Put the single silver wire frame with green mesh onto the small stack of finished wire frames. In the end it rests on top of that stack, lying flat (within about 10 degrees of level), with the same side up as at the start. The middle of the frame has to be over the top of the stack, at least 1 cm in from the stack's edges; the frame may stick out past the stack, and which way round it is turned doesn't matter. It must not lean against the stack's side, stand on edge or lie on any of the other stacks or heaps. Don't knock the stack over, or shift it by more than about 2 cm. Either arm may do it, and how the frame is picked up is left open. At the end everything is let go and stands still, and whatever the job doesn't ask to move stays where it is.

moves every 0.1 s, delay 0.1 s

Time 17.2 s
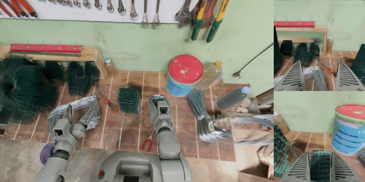C567 R519687315497562579600497506074e514629167 L419672302500547588600501500119e406651147 E500527

R501501504
R501502504
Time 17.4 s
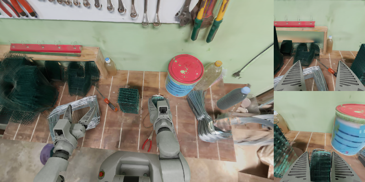C567 R519689316497562579600497506074e514628167 L419672302500547588600501500119e406651147 E500527

R501501504
R501498503
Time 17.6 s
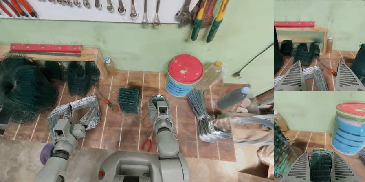C567 R519690316497562579600497506074e513628167 L419672302500547588600501500119e406651147 E500527

R502496503
R502495503
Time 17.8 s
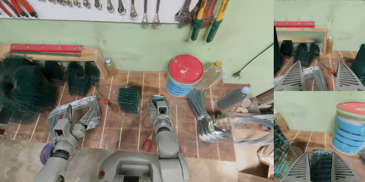C567 R519690316497561579600497506074e513628167 L419672302500547588600501500119e406651147 E500527

R502495503
R502496503
R502496503
R502496502
R501497501
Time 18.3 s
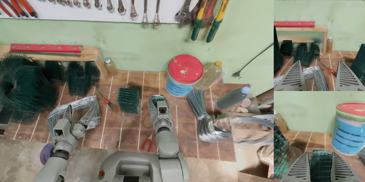C567 R519689316498561579600497505074e513628167 L419672302500547588600501500119e406651147 E500527

R500498501
hold
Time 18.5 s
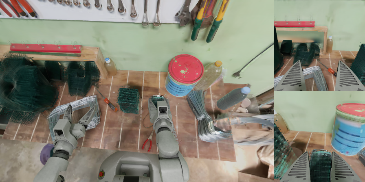C567 R519689316498561579600497505074e513628167 L419672302500547588600501500119e406651147 E500527

hold
hold
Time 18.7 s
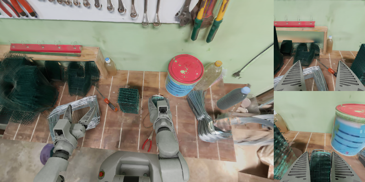C567 R519689317498561579600497505074e513628167 L419672302500547588600501500119e406651147 E500527

hold
R500501500
R500502500
R500502500500500500521
R500501500500500500521
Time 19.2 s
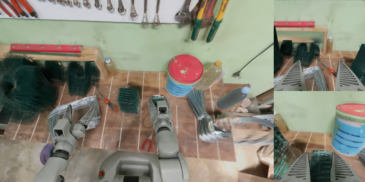C567 R519689317498561579600497505082e513628167 L419672302500547588600501500119e406651147 E500527

R500499500500500500517
R500498500500500500506
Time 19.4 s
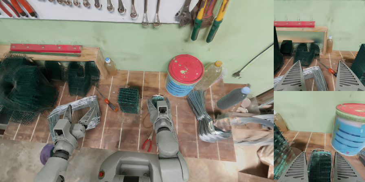C567 R519689317498561579600497505095e513628167 L419672302500547588600501500119e406651147 E500527

R501487496
R501476492
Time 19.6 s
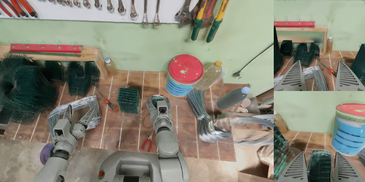C567 R519687317498561579600497505097e513629167 L419672302500547588600501500119e406651147 E500527

R501470479
R502468468
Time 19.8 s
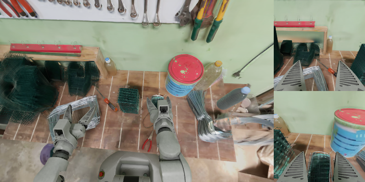C567 R519680314498560580600497505097e513631165 L419672302500547588600501500119e406651147 E500527

R502477469
R502486475
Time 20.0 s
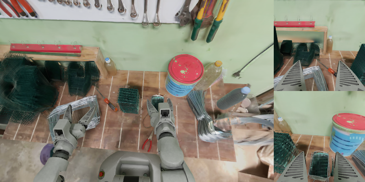C567 R519674308498560580600497505097e513634162 L419672302500547588600501500119e406651147 E500527

R501495486e505508494
R500500494e505504498
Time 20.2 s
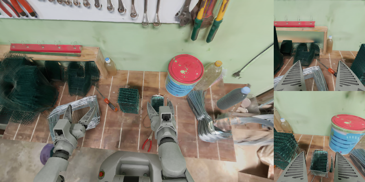C567 R519672305498560580600497505097e513636161 L419672302500547588600501500119e406651147 E500527

R502503498
R500502498
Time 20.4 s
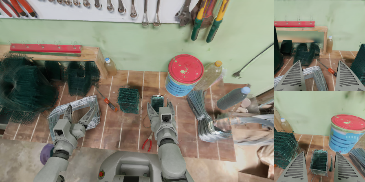C567 R520672305498561580600496505097e514636160 L419672302500547588600501500119e406651147 E500527

R499502498
R498502498
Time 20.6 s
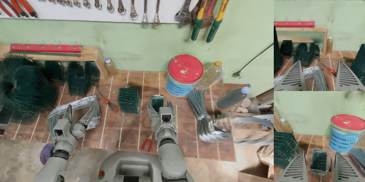C567 R520672305498561579600496505097e514636160 L419672302500547588600501500119e406651147 E500527

R499502499
hold
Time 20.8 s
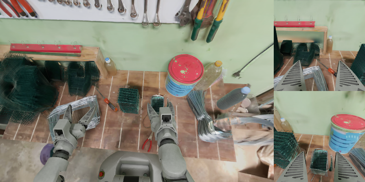C567 R519672304498561579600497505097e514636160 L419672302500547588600501500119e406651147 E500527

hold
hold
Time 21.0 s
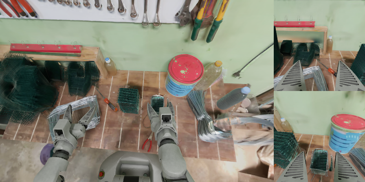C567 R519672304498561579600497505097e514636160 L419672302500547588600501500119e406651147 E500527

hold
hold
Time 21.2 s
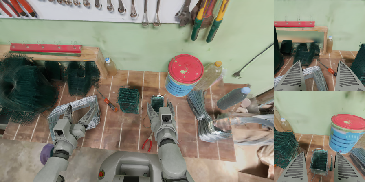C567 R519672304498561579600497505097e514636160 L419672302500547588600501500119e406651147 E500527

hold
hold
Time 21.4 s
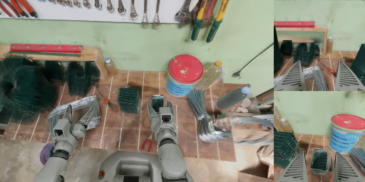C567 R519672304498561579600497505097e514636160 L419672302500547588600501500119e406651147 E500527

hold
hold
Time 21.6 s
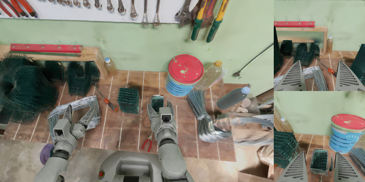C567 R519672304498561579600497505097e514636160 L419672302500547588600501500119e406651147 E500527

hold
hold
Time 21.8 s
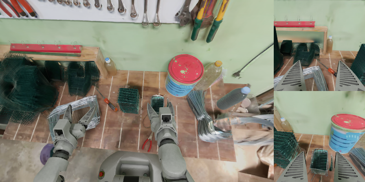C567 R519672304498561579600497505097e514636160 L419672302500547588600501500119e406651147 E500527

done
